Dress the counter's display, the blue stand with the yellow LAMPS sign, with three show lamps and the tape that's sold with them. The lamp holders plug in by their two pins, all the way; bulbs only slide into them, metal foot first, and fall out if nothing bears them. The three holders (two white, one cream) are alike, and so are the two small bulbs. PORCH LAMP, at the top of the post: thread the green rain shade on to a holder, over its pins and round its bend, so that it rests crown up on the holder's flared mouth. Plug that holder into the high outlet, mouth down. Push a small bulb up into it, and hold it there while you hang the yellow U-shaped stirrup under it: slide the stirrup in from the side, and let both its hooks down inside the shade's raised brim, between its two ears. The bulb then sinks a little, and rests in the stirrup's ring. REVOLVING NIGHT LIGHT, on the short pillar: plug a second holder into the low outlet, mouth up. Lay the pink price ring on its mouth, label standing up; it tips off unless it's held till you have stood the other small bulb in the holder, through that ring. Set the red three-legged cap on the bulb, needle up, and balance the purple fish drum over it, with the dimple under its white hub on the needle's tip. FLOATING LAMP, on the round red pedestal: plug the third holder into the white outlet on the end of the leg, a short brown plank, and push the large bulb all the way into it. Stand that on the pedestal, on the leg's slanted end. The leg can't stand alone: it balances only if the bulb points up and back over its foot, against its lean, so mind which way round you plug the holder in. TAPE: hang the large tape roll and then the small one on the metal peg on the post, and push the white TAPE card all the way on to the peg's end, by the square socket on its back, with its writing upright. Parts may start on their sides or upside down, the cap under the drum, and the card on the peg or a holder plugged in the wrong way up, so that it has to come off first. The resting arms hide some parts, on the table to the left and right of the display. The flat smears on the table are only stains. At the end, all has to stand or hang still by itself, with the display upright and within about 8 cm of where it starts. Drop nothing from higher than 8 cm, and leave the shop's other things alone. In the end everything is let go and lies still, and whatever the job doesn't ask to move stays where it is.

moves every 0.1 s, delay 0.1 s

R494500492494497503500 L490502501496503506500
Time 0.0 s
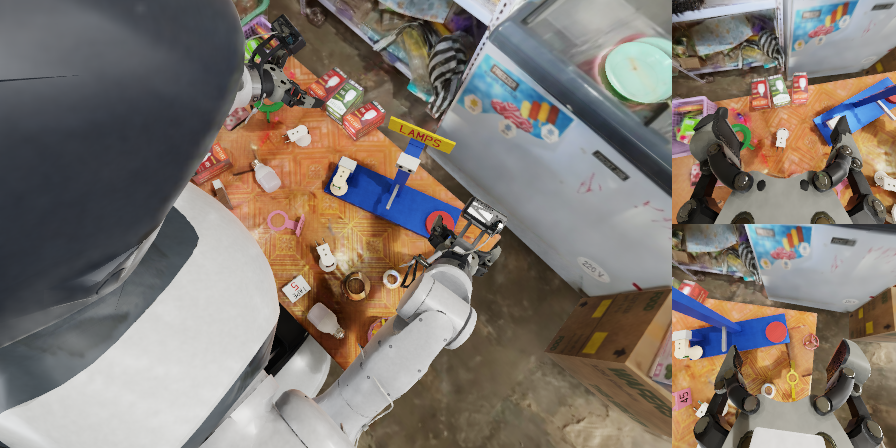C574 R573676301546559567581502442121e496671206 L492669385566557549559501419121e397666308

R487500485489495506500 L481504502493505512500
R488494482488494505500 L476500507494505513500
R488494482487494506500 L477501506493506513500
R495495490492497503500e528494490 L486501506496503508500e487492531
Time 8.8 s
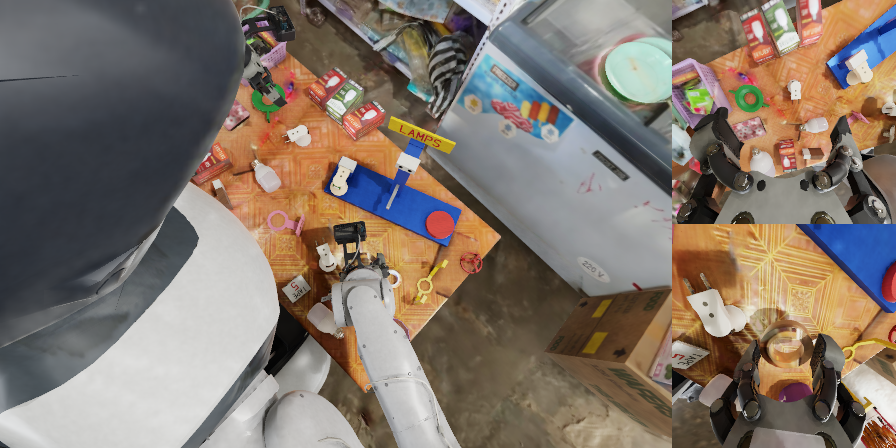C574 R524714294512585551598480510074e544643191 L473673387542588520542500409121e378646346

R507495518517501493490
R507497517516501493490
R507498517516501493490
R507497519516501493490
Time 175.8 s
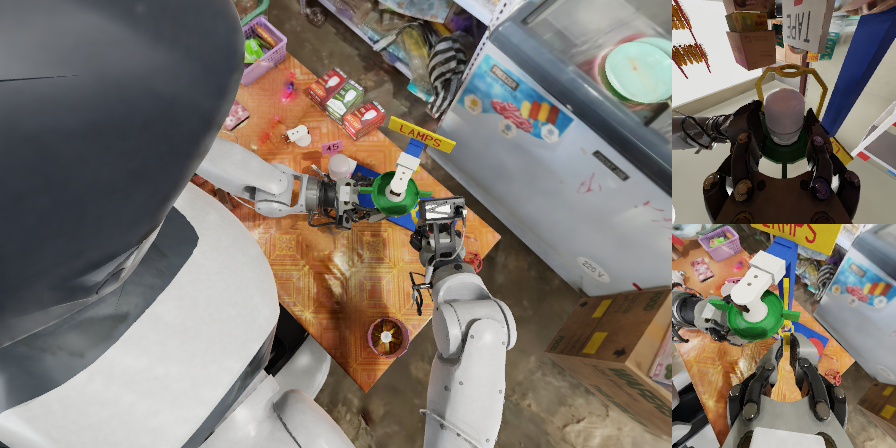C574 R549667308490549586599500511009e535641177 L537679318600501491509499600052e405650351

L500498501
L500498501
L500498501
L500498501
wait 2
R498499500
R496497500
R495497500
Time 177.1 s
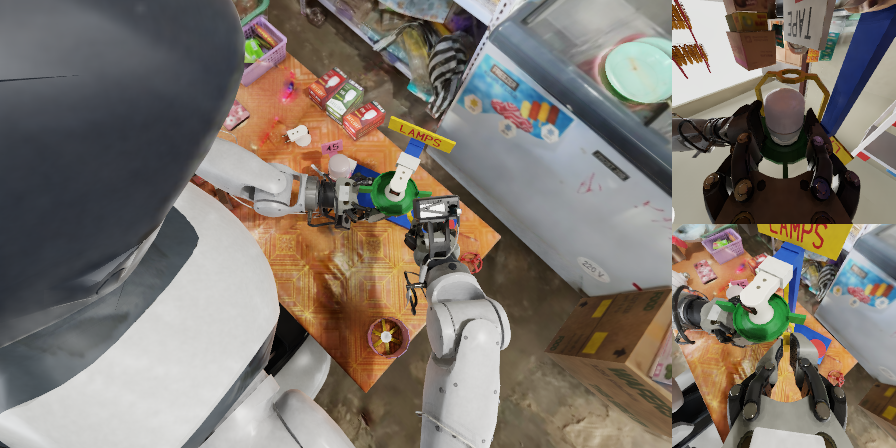C574 R545665308490549587599500511009e534641177 L537679318600501491509499600052e404650351

R495501498
R495501498
R495501498
R494501498
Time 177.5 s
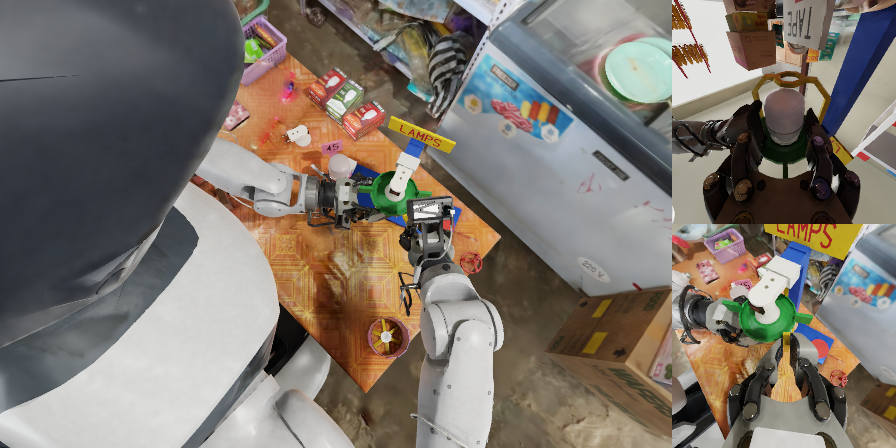C574 R543665308490549587599500511009e534641176 L537679318600501491509499600052e404650351

R495501499
R495500499
R494501498
R493502498
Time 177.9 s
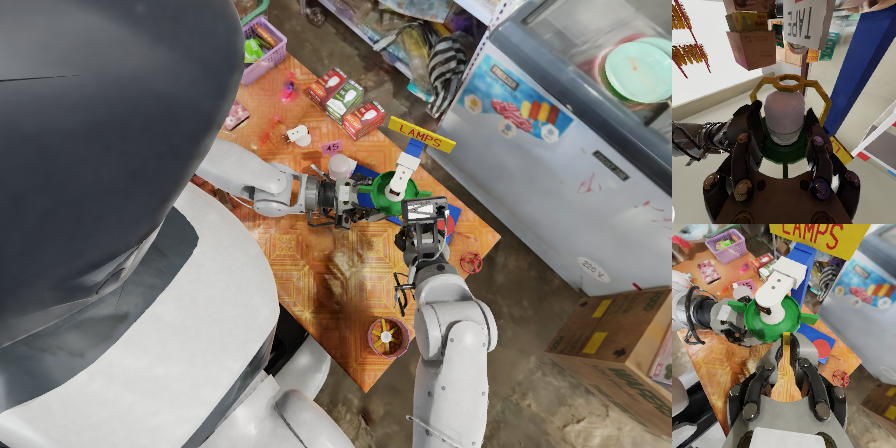C574 R541665307490549587599500511009e533641175 L537679318600501491509499600052e404650351

R494502498
R494501499
R494501499
R494501498
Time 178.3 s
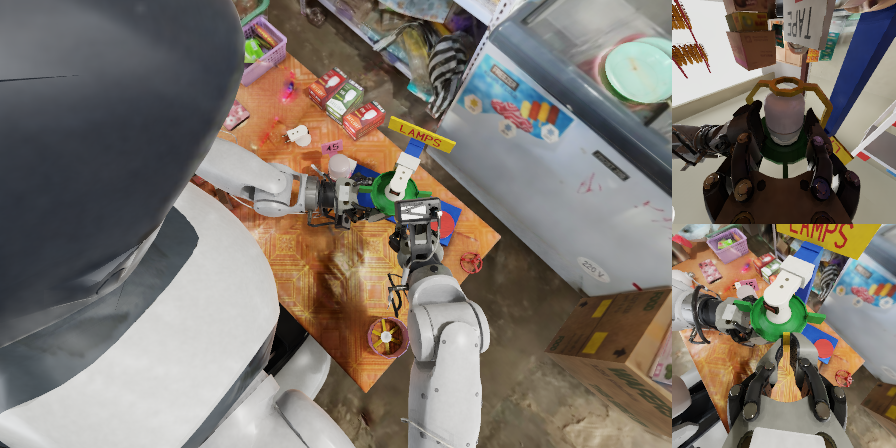C574 R539665307490549587599500511009e533641175 L537679318600501491509499600052e404650351

R493501498
R494501498
R497501499
hold
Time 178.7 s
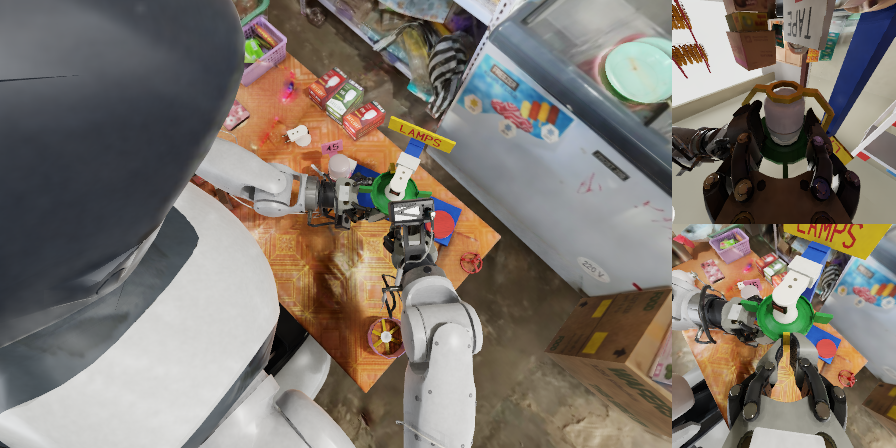C574 R536665307490549587599500511009e532641174 L537679318600501491509499600052e404650351

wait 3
R500503499 L500502500
R500505499 L500504501
R499506500 L501507501
R500507500 L501509501
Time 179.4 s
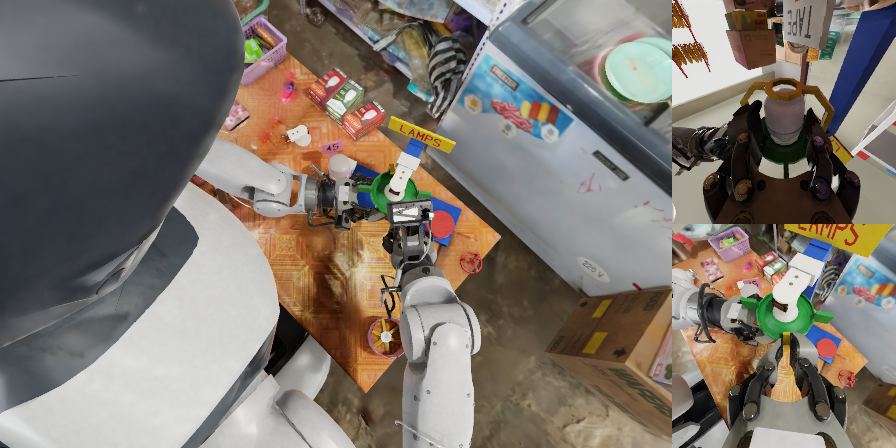C574 R536666307490549587599500511009e532641174 L537679319600500491509499600052e404650351

R500504500 L500507500
R500502499 L500506500
L500506500
L500506500
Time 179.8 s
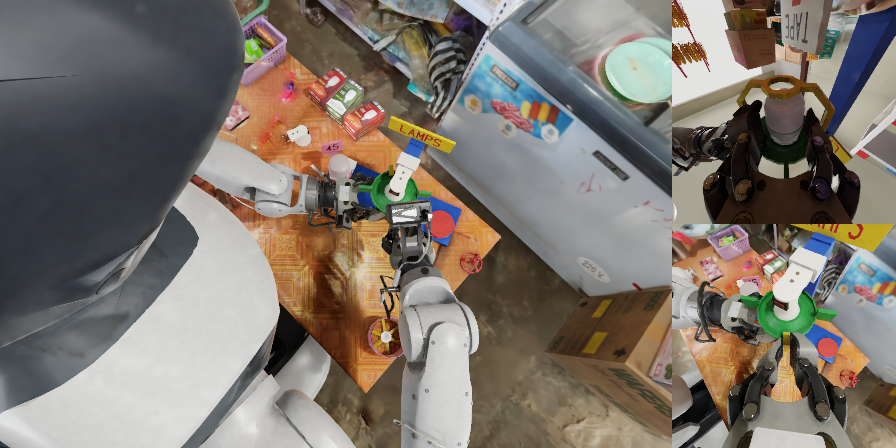C574 R536668307490549586599500511009e531642174 L537679319600499491509499600052e405651350

L500506499
L500506499
L500506500
L499506500
R501500500500500501514 L499506499500500501514
R501500500500500501509 L500506499500500501509
R501501500499500500506 L500506499500500501507
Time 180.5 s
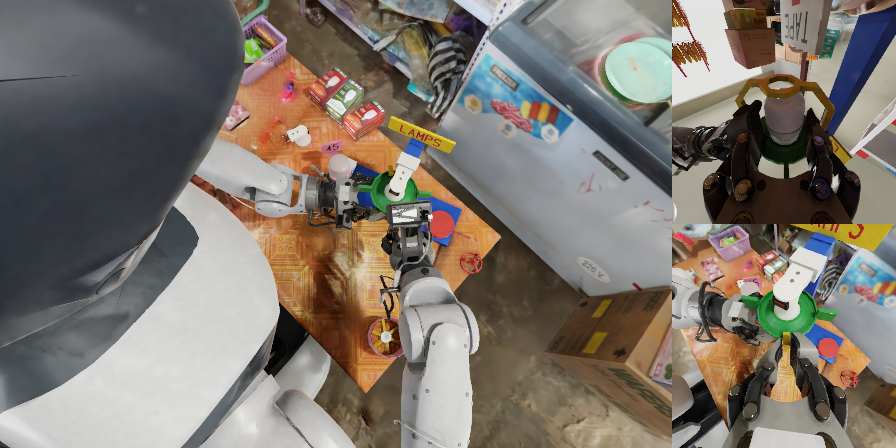C574 R536668307490549586599501511017e531642174 L538678320600498492508499600061e405651350

L498509496
L498509496
L498509496500502503500
L498509496500502503500
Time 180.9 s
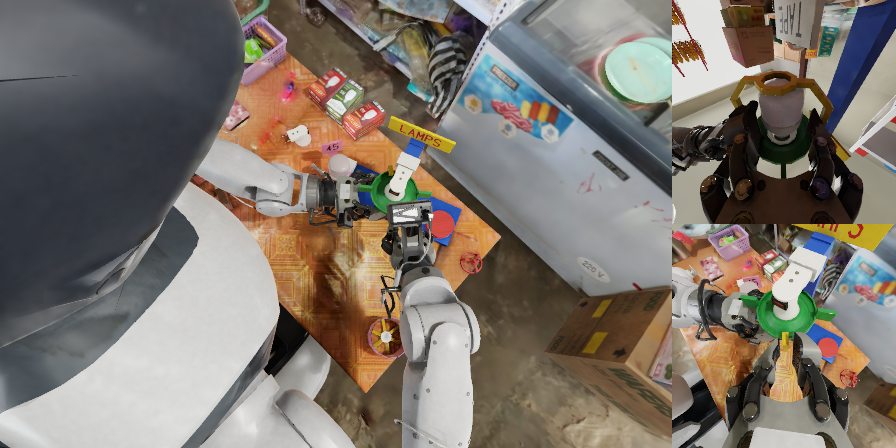C574 R536668307490550586599501511017e532642174 L538678320600498492508499600061e405651350

L498509496
L498509495
L498510495
L498508496
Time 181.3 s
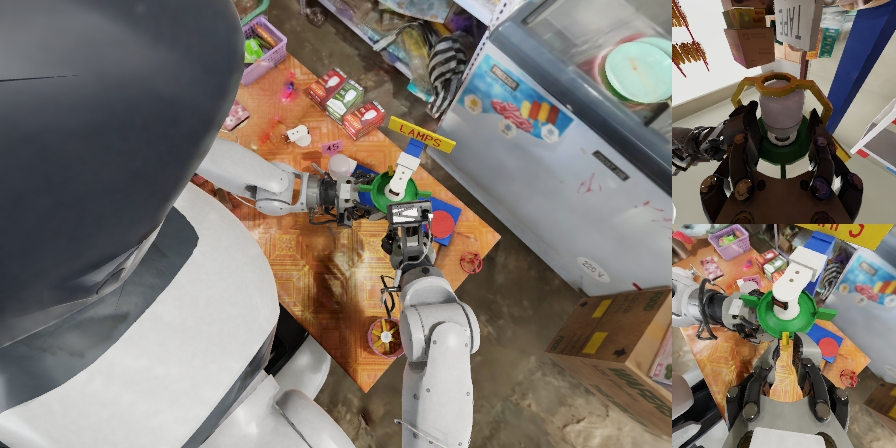C574 R536668307490550586599501511017e532642174 L538679319600499491509498600061e404650350

L498505498
L499505498
L499505498
L499504497
L499505498
L499505498
L499504498
L499504497
L499504497
L499504498
L499504498
L499504497
L499504497
L499504498
L499504497
L499504497
L499504498
L499504498
L499504497
L499504497
L487504498
L476504499
L470505500
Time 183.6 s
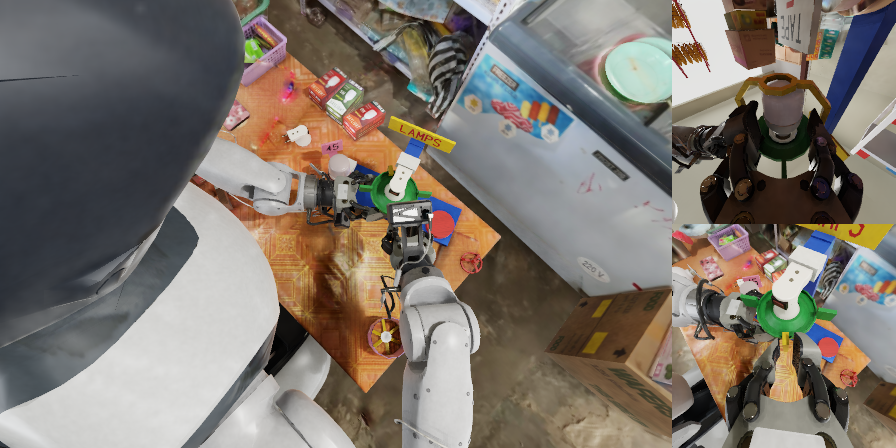C574 R536668307490550586599501511017e532642174 L533680320600500491509498600061e401649351

L471504499
L468506498502502504481
L464508497504504507481
L462511498506507510488
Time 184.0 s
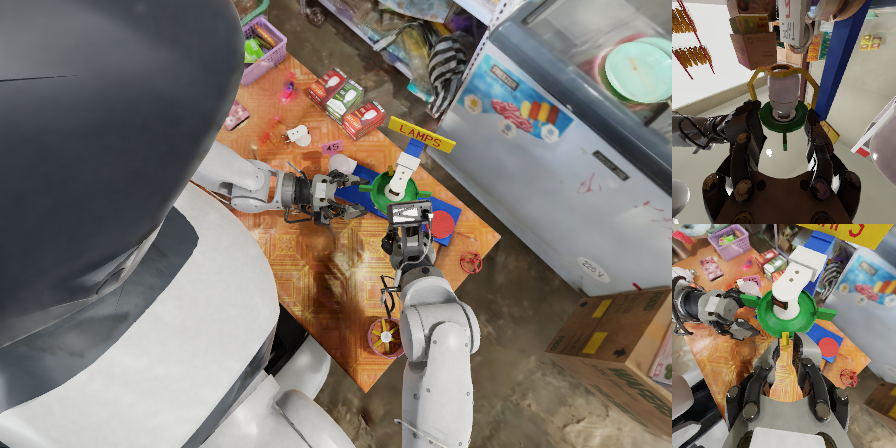C574 R536668307490550586599501511017e532642174 L521681321599504489511496599044e392644354

L462513498507508512500
L473509499505506509500e478482506
L473508498505506509500e479482504
L467509498507507511500
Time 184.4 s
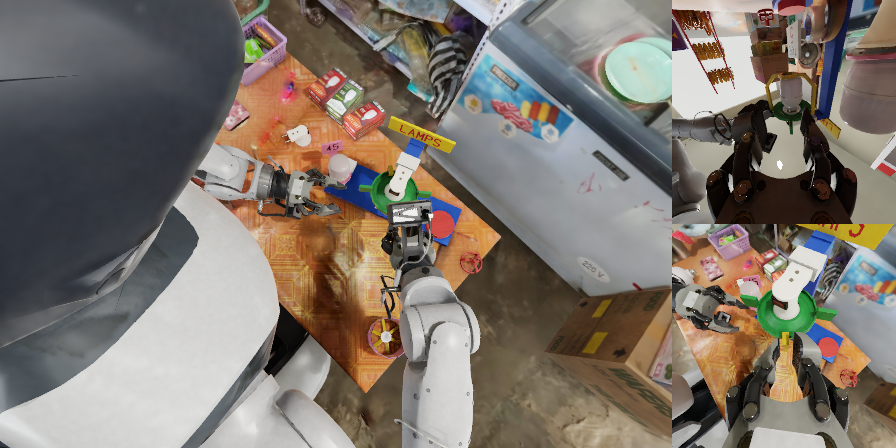C574 R536668307490550586599501511017e532642174 L509685320596519480522489597042e382635358

L472508500505506509500
L473508500505507509500
L467511500507508511500
L475509502506505508500
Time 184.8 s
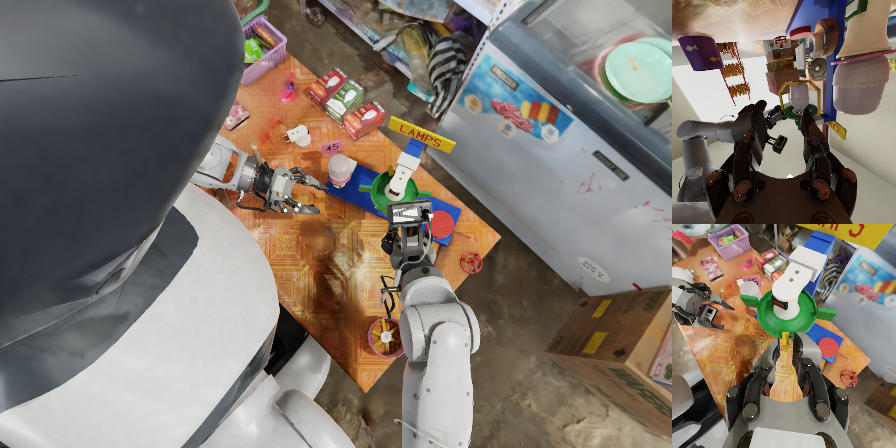C574 R536668307490550586599501511017e532642174 L497688321590535473534484593042e375626361

L475509502506506509500
L468511501507508512500
L476508503505505509500
L476507503505506509500
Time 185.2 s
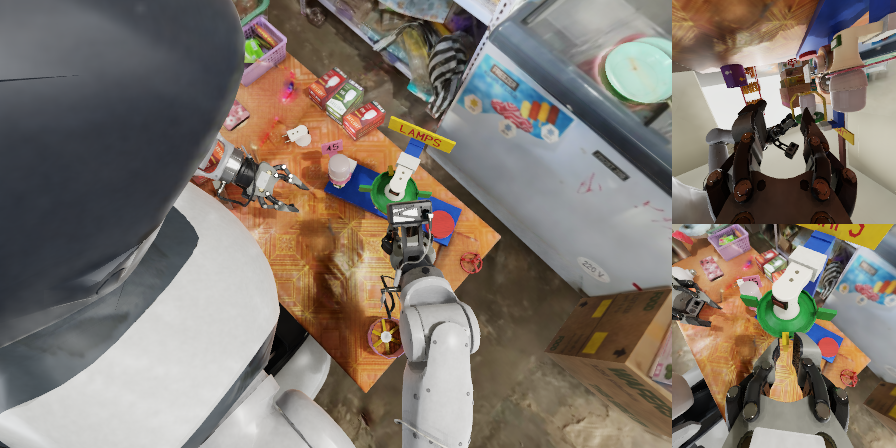C574 R536668307490550586599501511017e532642174 L487691323583548470543481588042e370617362

L469510504508509512500
L478508505506505508500
L479507505505505508500
L469511505507508512500
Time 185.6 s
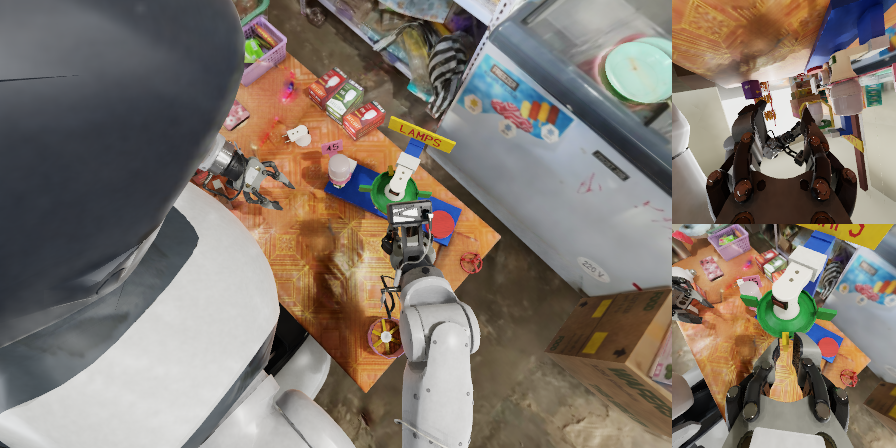C574 R536668307490550586599501511017e532642174 L477695324572561467554480582042e367611361

L465512510510509513500
L465511509509509513500
L466511509509509514500
L466511510509509514500
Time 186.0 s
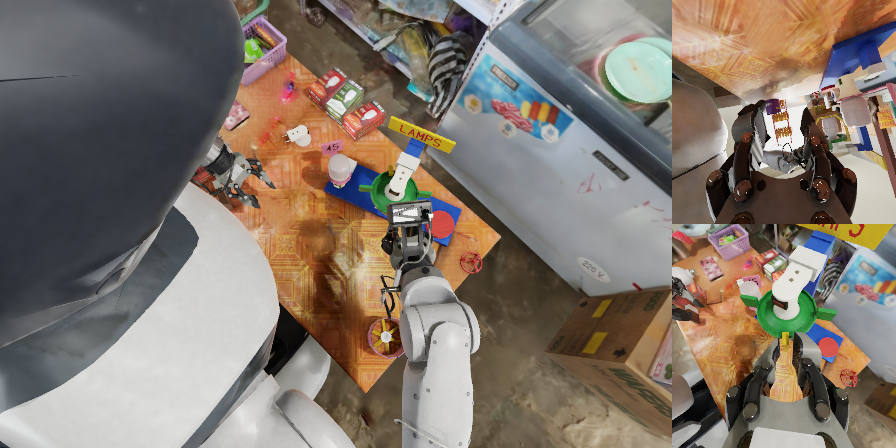C574 R536668307490550586599501511017e532640173 L461700329551580468570482569042e363604360

R501494490 L468509511509509513500
R502488480 L467510512510509513500
R505488476500499499518 L468510511510509513500
R507492475498499499518 L467510510509509513500
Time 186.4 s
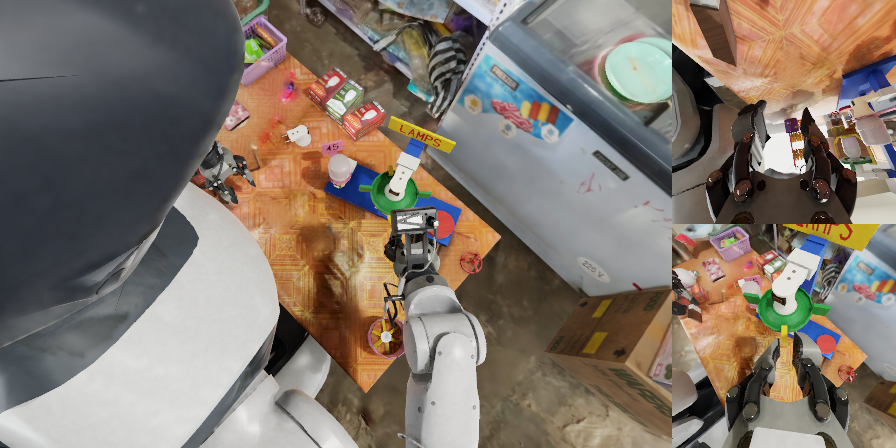C574 R538664301490549586599501512023e532636169 L449704334533591474580487558042e362602360

R518503480495501499511 L472508509508508511500
R527513486492501499500 L475508508507507510500
R531516489491501500500 L478507505505506509500
R520508494495501499500 L487504502503503505500
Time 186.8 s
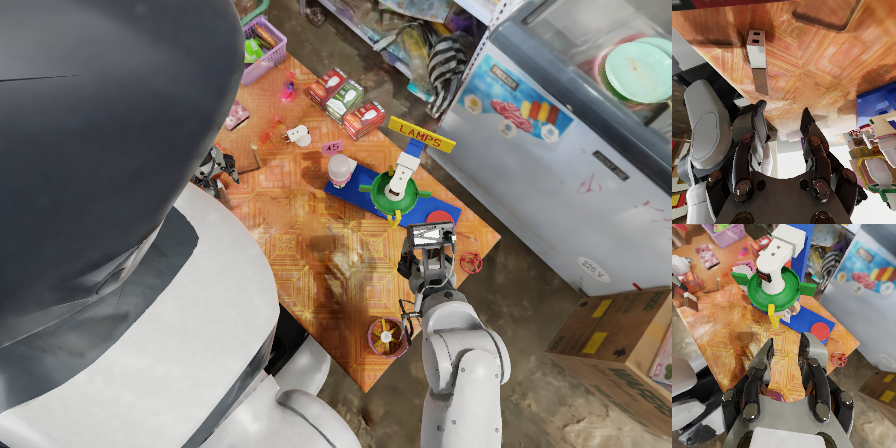C574 R546667294490557581599502511034e533629166 L438707338517597482587494549042e362601359

R515506496497501499500 L490503500502503504500
R515508496496500499500 L488504501502503505500
R517508496496500499500 L488505501502503505500
R513506497497500499500 L490504500502503504500
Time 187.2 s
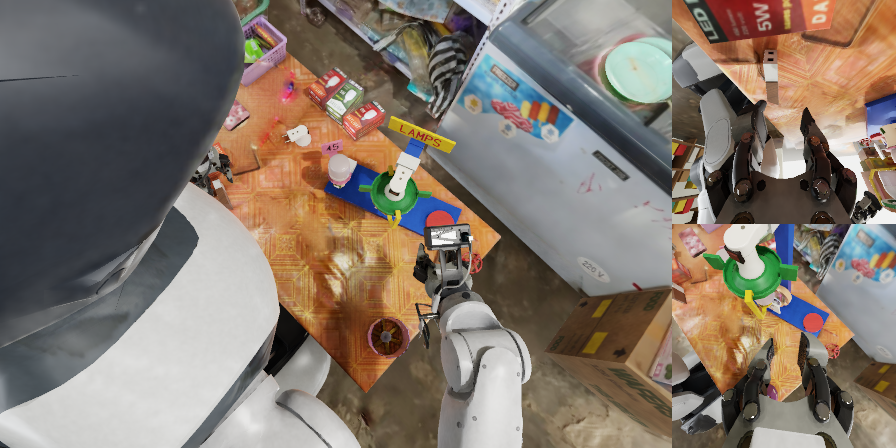C574 R553670292491561578600501510034e536627167 L435708339512598485589497545042e362601359

R510505497497501500500 L492503500502502503500
R508504497 L493503499501502503500
R507503498498500500500 L493503498500502503500
R506503499e505494502 L494503498500502502500
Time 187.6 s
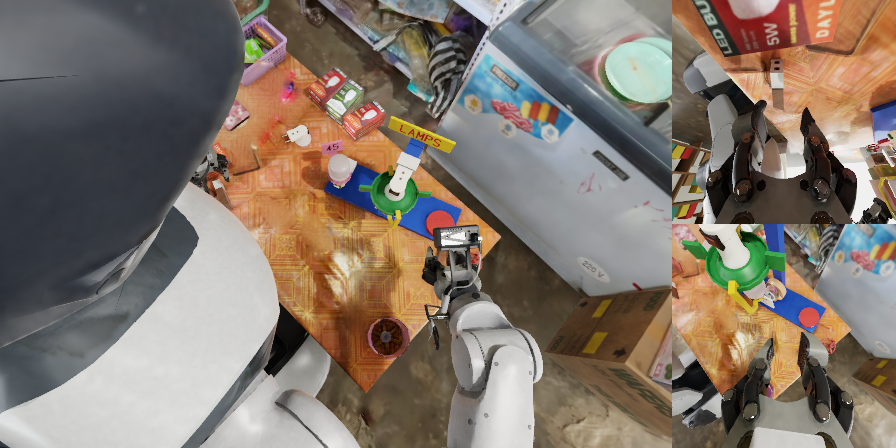C574 R556672291492564576600502509034e537625168 L433709340508599487590498543042e362601360

R506502499498500499500 L493503499501501502500
R507502498 L493503499501501503500
R505501499 L494502498
R502501500 L497502497
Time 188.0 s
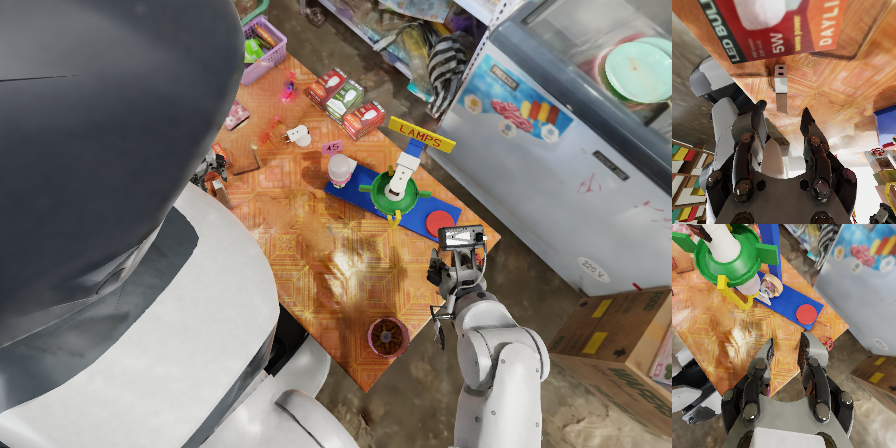C574 R558673290493566575600501509034e539624168 L431709341506599489591500542042e362601360

L497501497
L497501497
L498501497
L498501497
L497501497
L497501497
L498501497
L498501497
L498501497
L497501497
L497501497
L498501497
L498501497
L498501497
L497501497
L497501497
L498501497
L498501497
L498501497
L497501497
L497501497
L498501498
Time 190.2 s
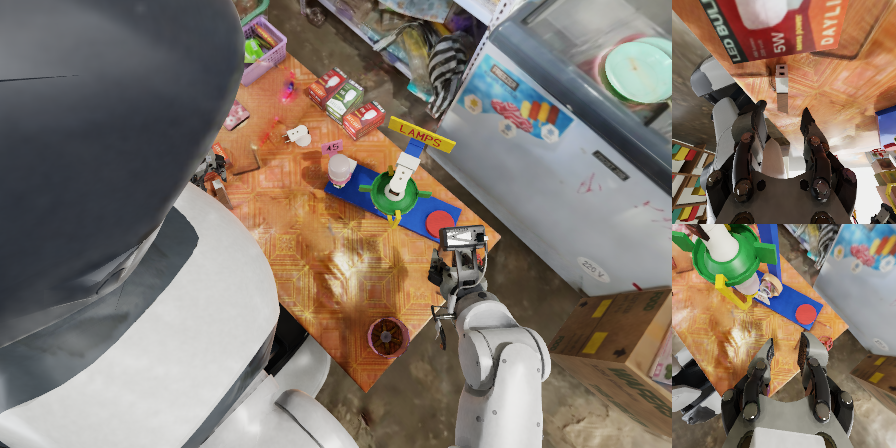C574 R558673291492566575600501509034e539623168 L431709341505599488591500542042e362601360

L498501498
L498501498
Re503494500 L498501498
R499500499e508481499 L498501498
R499500497499500501500e514463500
R497502496e519449504
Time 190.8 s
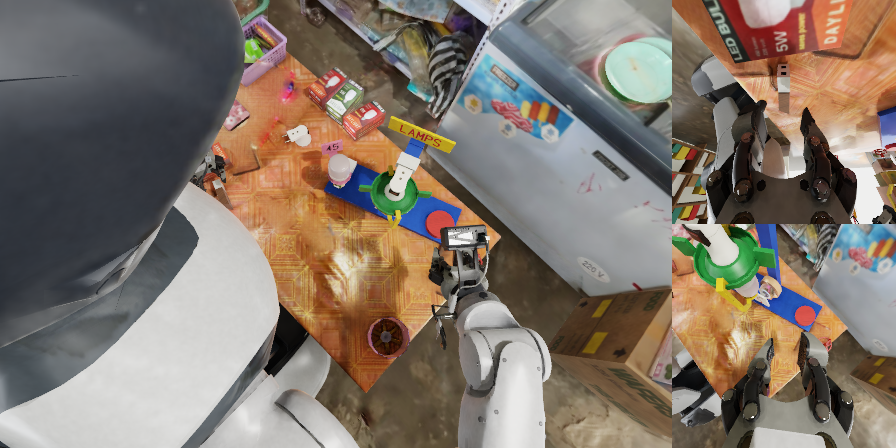C574 R558672291492564576600502508034e542616169 L430709340505599488591500542042e362602360

R498503496e521441511
R498505497e520440518
R499502500e522433525
R500507496496498497500e516446526
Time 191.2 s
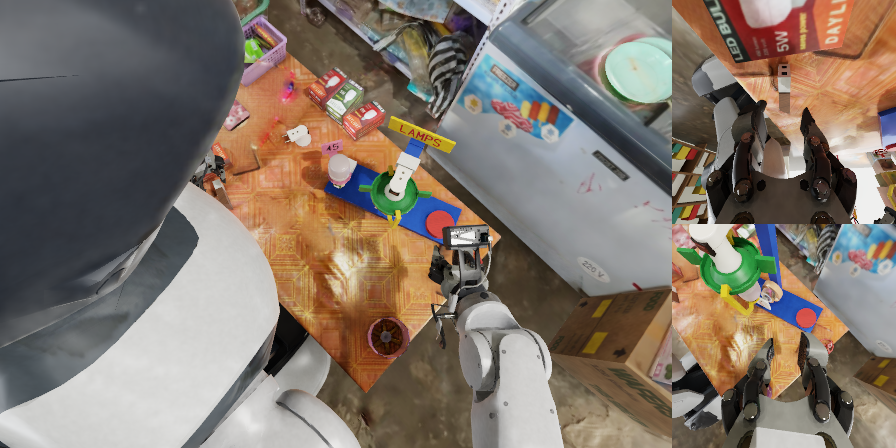C574 R558671292492564577600503508034e548599173 L430709340505599488591501542042e362602360

R500507496497499498500e508471517
R499504497e503488508
R499502498
hold
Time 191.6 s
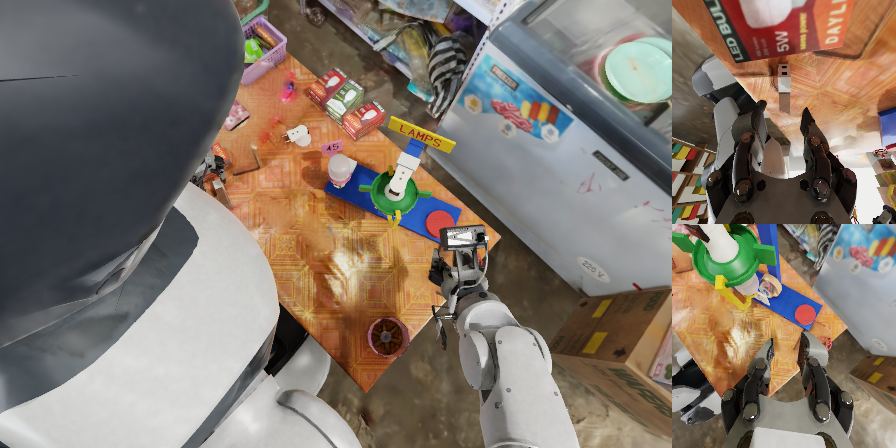C574 R559673291493566575600501509034e552587179 L430709340505599488591501542042e362602360

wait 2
R510512500495501500500
R520523500490501500500
R522525500489501499500
R520526499488501499500
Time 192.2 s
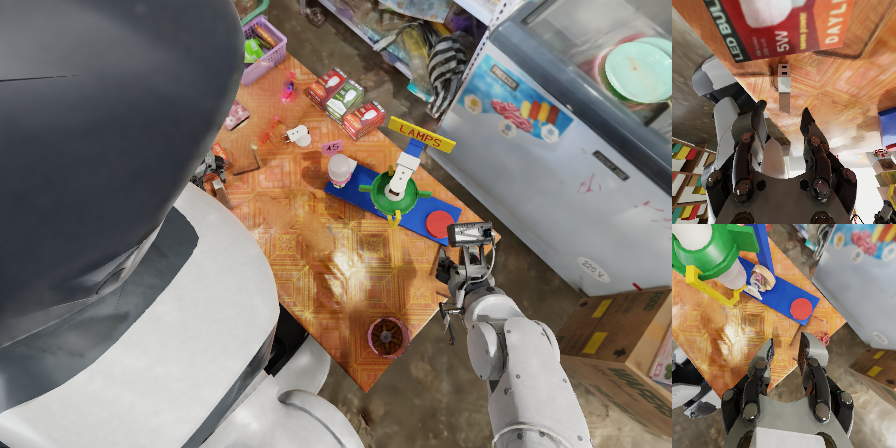C574 R565679291494572569600502507034e555586186 L430709340505599488591501542042e362602360

R523528499487501499500
R522525500489500499500
R521525500489500499500
R523528499487501499500
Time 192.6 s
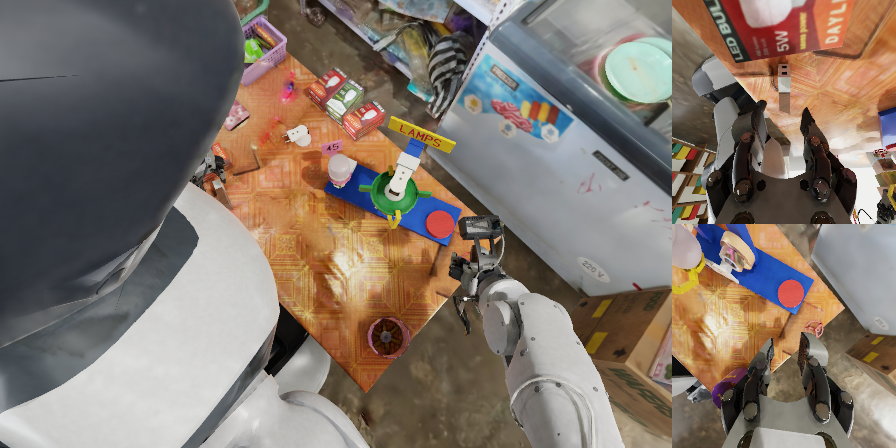C574 R574689291496582556600502505034e560582200 L430709340505599488591501542042e362602360

R521525500489501499500
R521524501489500499500
R522525500488501499500
R521523501490501499500
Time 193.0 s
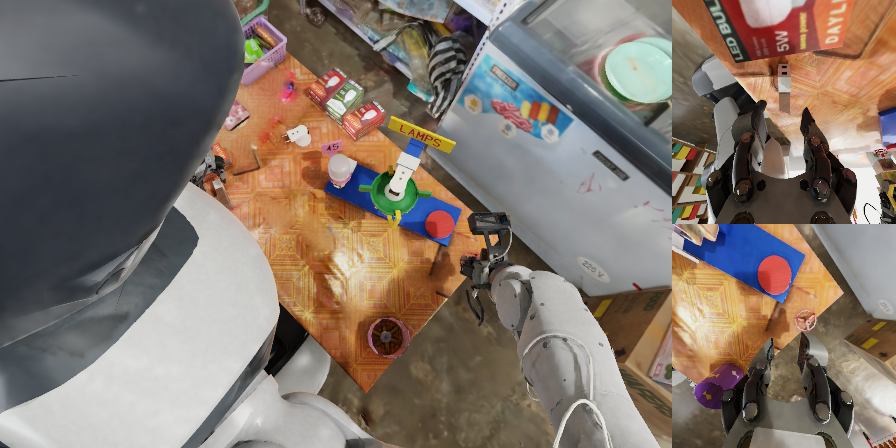C574 R584698290498591542600501502034e563583213 L430709340505599488591501542042e362602360

R511515501494500499500
R509512500495500499500
R509512500495500500500
R510512501495500500500
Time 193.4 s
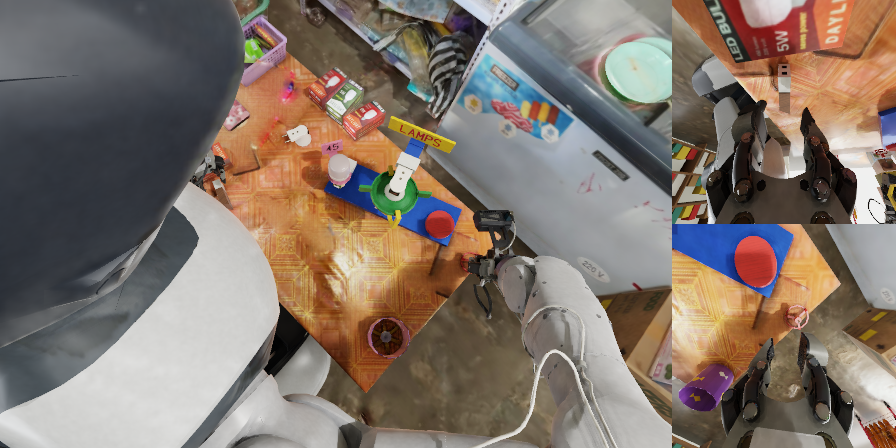C574 R588704290498594535600501502034e564586221 L430709340505599488591501542042e362602360

R508510501495500500500
R506508501496500500500
R505507501
R504506500498501500500
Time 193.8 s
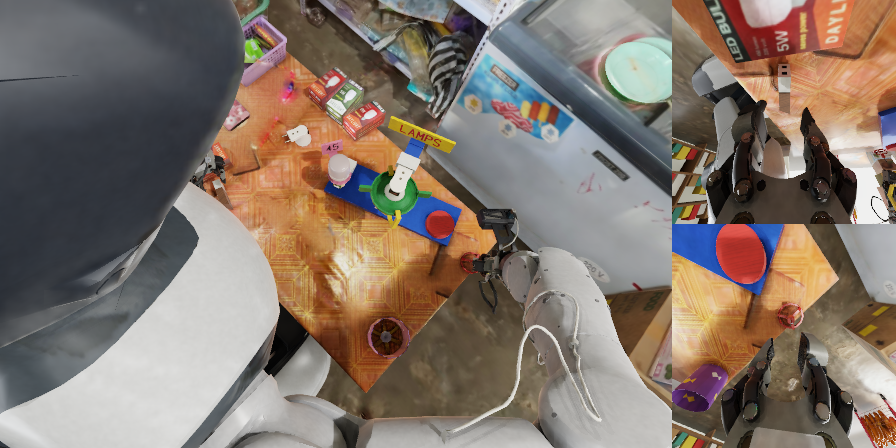C574 R592707290499596529600501501034e564589227 L430709340505599488591501542042e362602360

R504506500497501500500
R504506501
R503505501498500500500
R501503500
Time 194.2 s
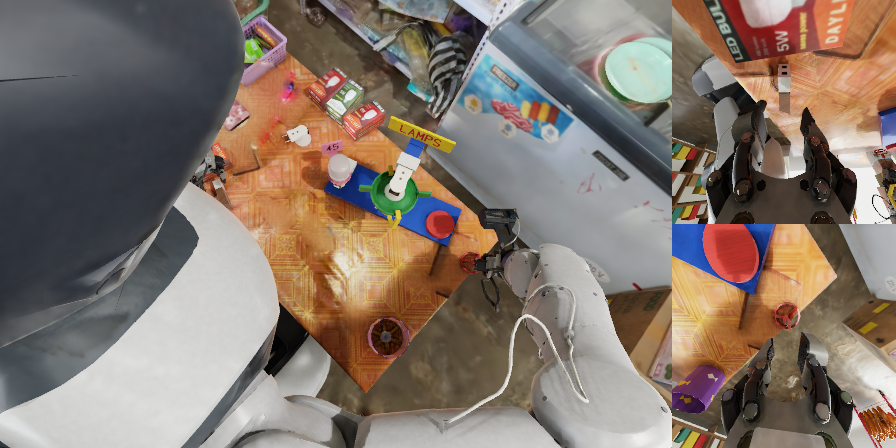C574 R593709290499596527600501501034e564590228 L430709340505599488591501542042e362602360

hold
hold
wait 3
R500511503 L501511498
R499520506500499500500 L501520497
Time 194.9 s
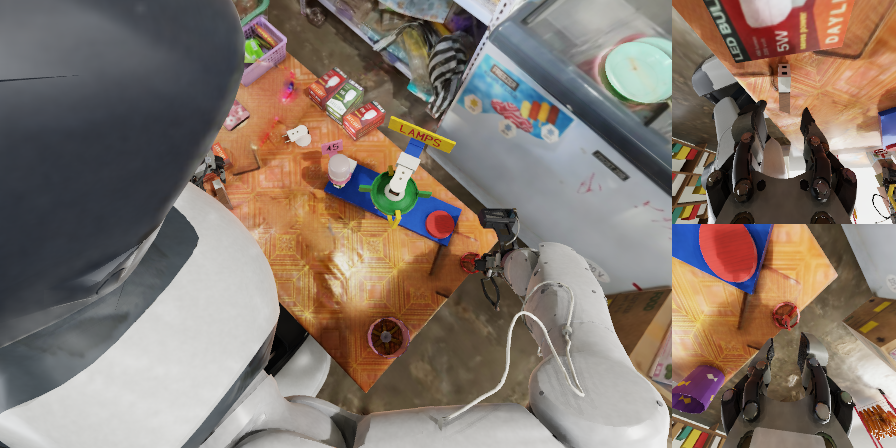C574 R594710291499597526600501500034e563592230 L431711339505599488591500541042e363603360

R498519505 L498519498
R498515504 L498516499
R500513504 L500515500
R499513504 L500514500500500500500
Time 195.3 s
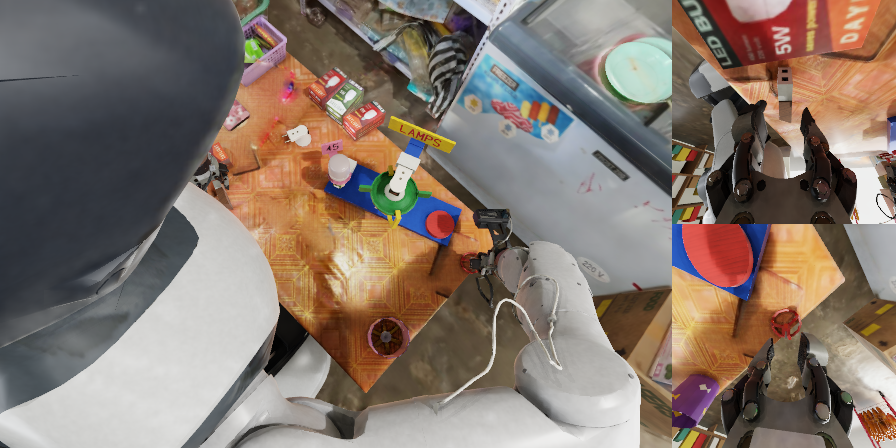C574 R593717293499597526600501502034e563596234 L431717338505599488591500541042e365607361

R499509503 L499509501
R499507502 L499508501
R500506502 L499508501
R500507502 L499508501
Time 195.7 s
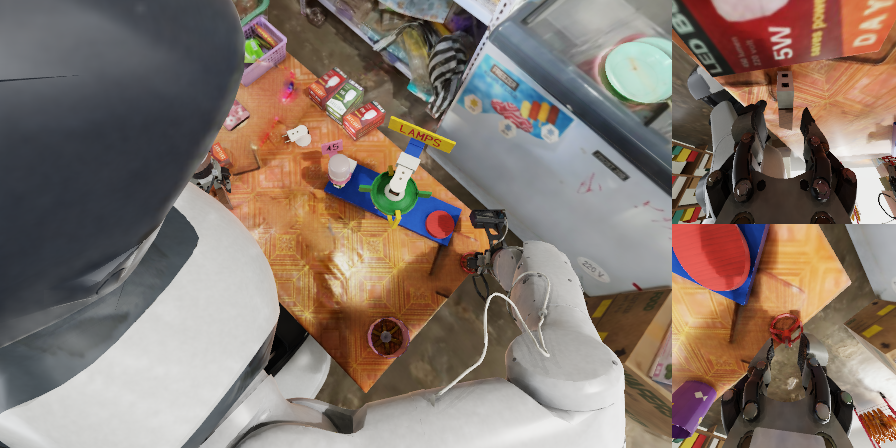C574 R593721293499597526600501502034e563600236 L431721338505599488591500540042e366609361

R500507503 L499508501
R500507503 L500508502
R499505502 L500507502
R499502501500499500494 L499504502500500501494
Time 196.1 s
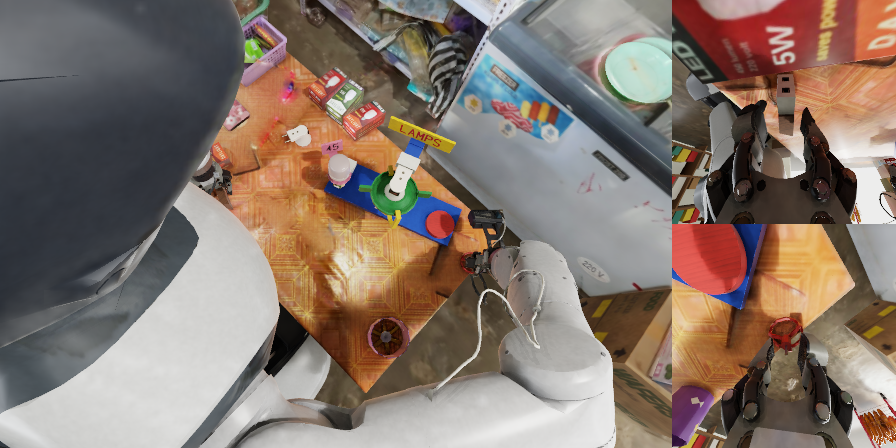C574 R593723294499597526600501502034e563601237 L431723337505599488591500540042e367611361

R500500501500499500494 L499502502500500501494
R501500501500500499487 L499501502500499500487
R501500500500500499487 L499501503501499500487
R499500500500500500487 L499501503501499500487
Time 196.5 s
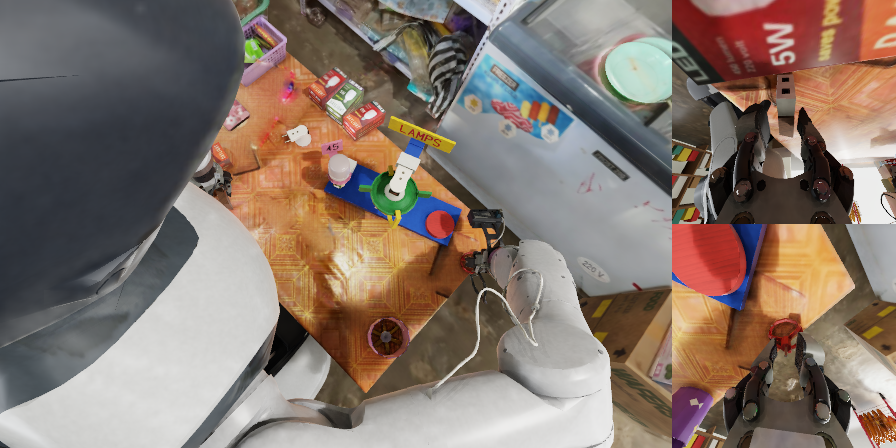C574 R593723294499597526600500502018e562602237 L431723337505599487591500540025e367611362

R499500500500500500489 L499501503501500500487
R499500500500500500491 L499501503500500500487
R499500500500500500492 L499500502500499501488
R499500500500500500495 L498500503501499501494
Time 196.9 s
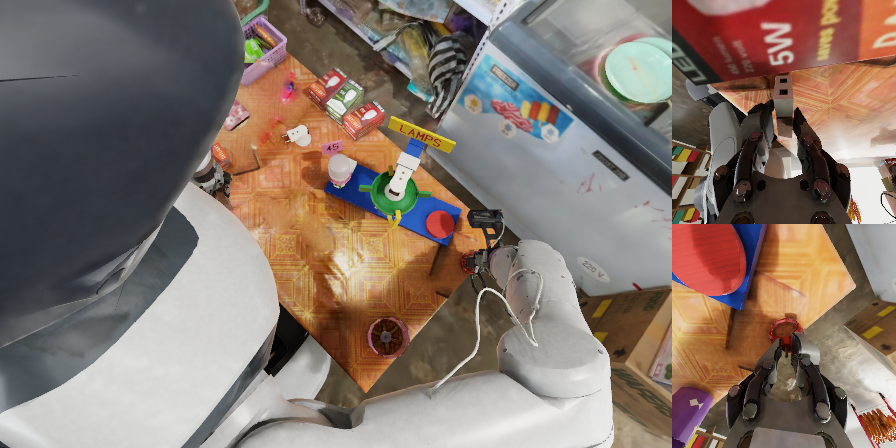C574 R593723294499597526600500502013e562602237 L431723337505599487591501540021e367611361

R499500500500499500495 L499501504501500500494
R500500500500499500504 L500501503501500500494
L500500503500499500504
L499500503
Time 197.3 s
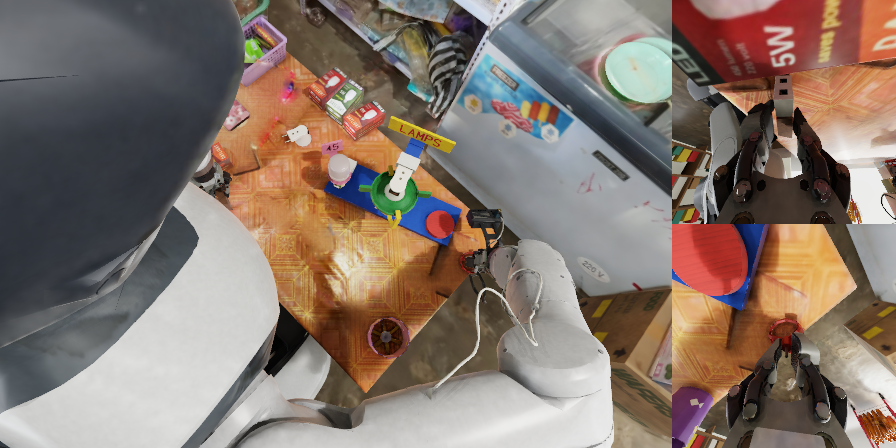C574 R593723295499597526600501502013e562602237 L431723337505599487592501540021e367611361

L499501503
L499501504
L499501504
L499500504
L499500504
L499501504
L499501504
L499500504
L499500504
L499501504
L499501503
L499500503
L499500504
L500501504
L499501503
L499501503
L499500504
L499500504
L500501503
L500501503
L499500504
L499500504
R500486500 L500501503
R500472500 L499501503
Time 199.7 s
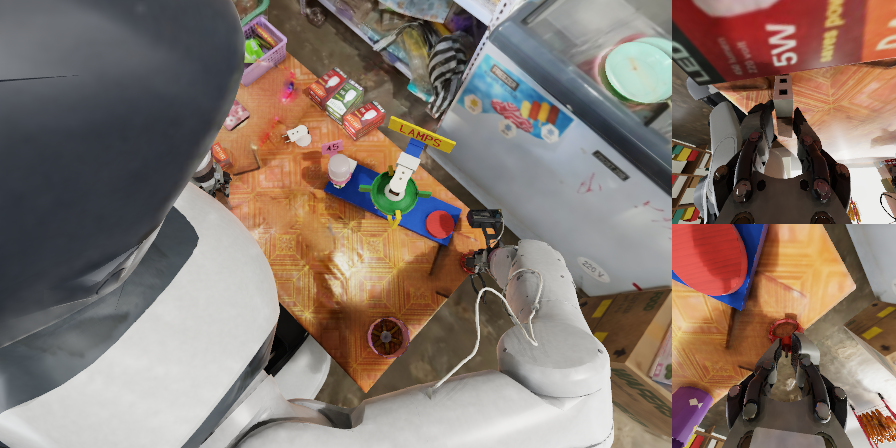C574 R592722294499597525600501503013e563599236 L431723337505599487591501540021e367611361

R496463502501498500500 L499500504
R490463504501496499500 L499500504
R490471503500496499500 L500501503
R487472505500495500500 L500501503
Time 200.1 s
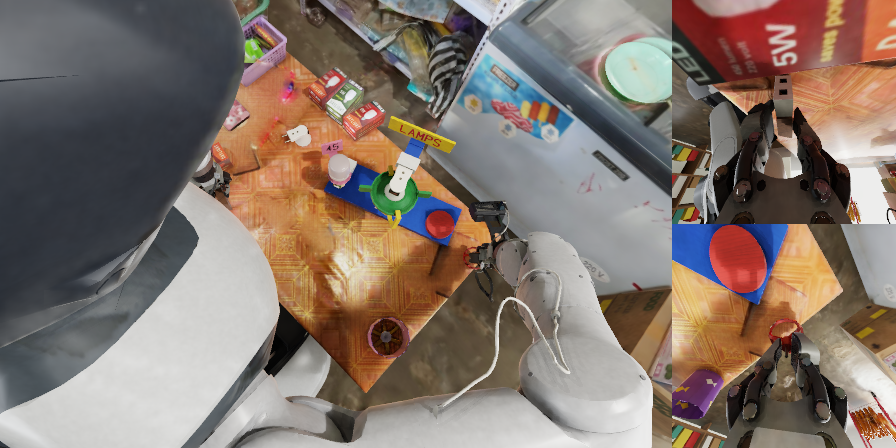C574 R590708296498597526600500507013e563590233 L431723337505599487591501540021e367611361

R484470505500493499500 L499500503
R481467507500492499500 L499500504
R489479504500495499500 L500501503
R489479504500495499500 L500501503
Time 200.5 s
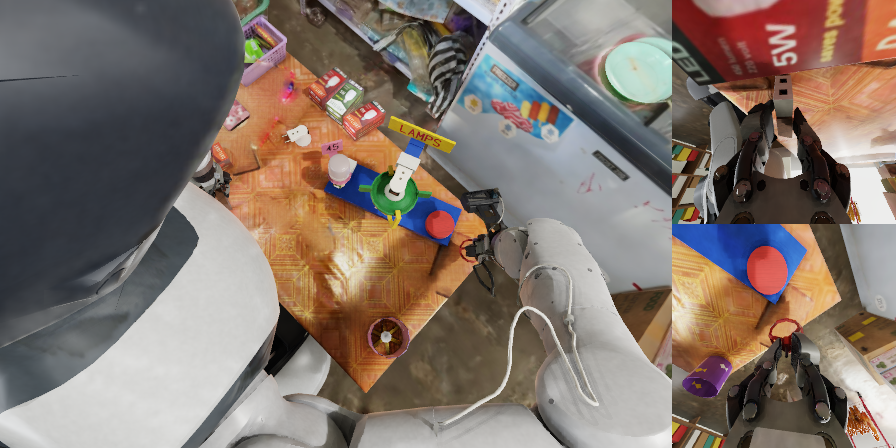C574 R584697298497597525599498517013e561581230 L431723337505599487591501540021e367611361

R484474504500493499500 L499500504
R481467507501492499500 L499500504
R488478505500495499500 L500501503
R484472506500493499500 L500487503
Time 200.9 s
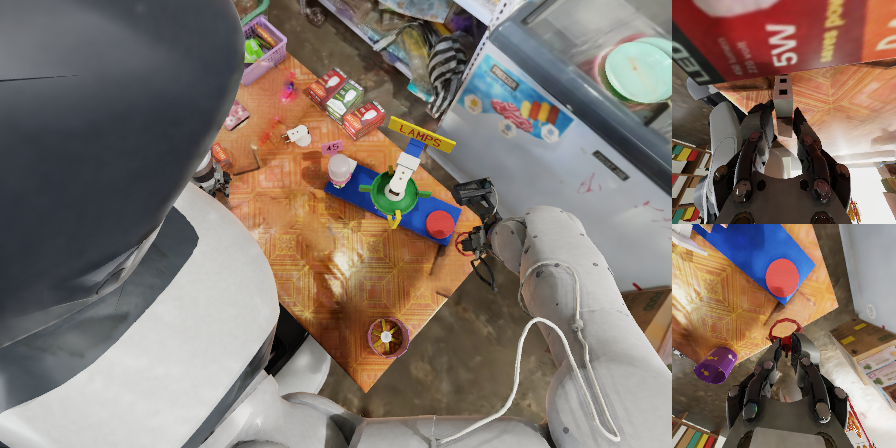C574 R578688300497597525597497525013e559574228 L431723337505599487591501540021e367610361

R476460508500490499500 L499473503
R475456511501489498500 L509475501
R479462510501491498500 L516485498
R480467508500492499500 L520489494
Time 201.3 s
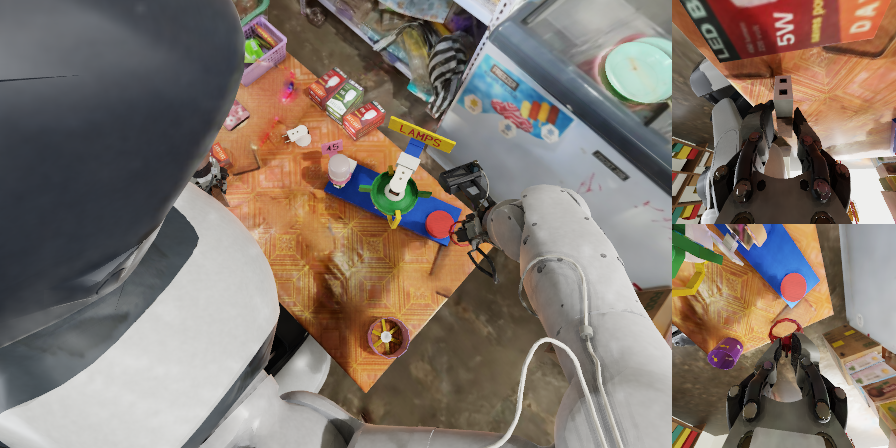C574 R569674302495597524592495538013e556566226 L433716336504599487591502541021e366608361

R488479506500495499500 L513493496
R488479506500495499500 L520497493
R483474505499493499500 L528499489
R480467508500491498500 L536499486
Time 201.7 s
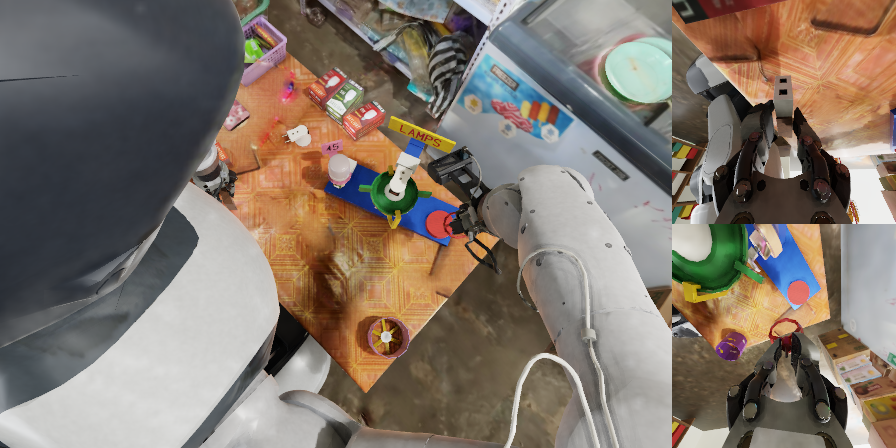C574 R564664304494597522589495546013e553561225 L440714331504599487591502541021e371613363

R487479505501494499500 L522501494
R485482508501495499500 L522501494
R479479511500494498500 L527501492
R475473514501493498500 L535500487
